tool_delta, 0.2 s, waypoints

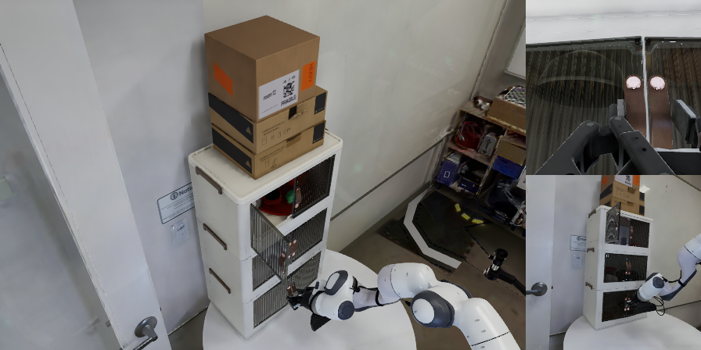R 133 1513 1012, -47 62 63, -79 1 -61, 48. Camera 1664, 0 64 77, 100 0 0

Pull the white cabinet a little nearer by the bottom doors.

R523499465498505499461
